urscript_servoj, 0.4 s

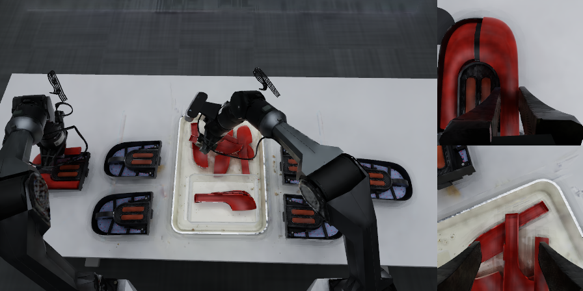R joints 30 126 -101 27 48 -50, 407 46 86, 14 46 -88, 92 -39 -6, 64. L joints 18 109 -78 11 58 -82, 357 441 94, 2 22 -98, 100 -2 1, 20. Camera 1 -2 856, 43 1 -90, 0 -100 -2
servoj([0.5253, 2.1960, -1.7586, 0.4758, 0.8453, -0.8700]) # right
rq_move(91) # right
servoj([0.3217, 1.8970, -1.3619, 0.1924, 1.0171, -1.4334]) # left
rq_move(204) # left

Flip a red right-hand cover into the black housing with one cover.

servoj([0.5312, 2.2162, -1.7666, 0.4786, 0.8295, -0.8712]) # right
rq_move(164) # right
servoj([0.3203, 1.8926, -1.3436, 0.1946, 1.0016, -1.4452]) # left
rq_move(255) # left
